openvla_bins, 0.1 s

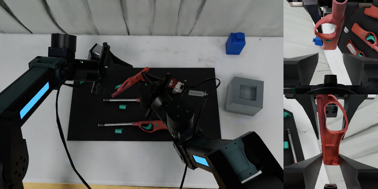R 2 -44 760, -52 -71 48, 30 -68 -67, 30. L -42 -59 756, 92 2 40, -30 69 66, 46. Camera 853, -2 -37 -93

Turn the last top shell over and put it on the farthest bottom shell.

128 127 127 129 128 127 59 129 128 128 128 128 128 143
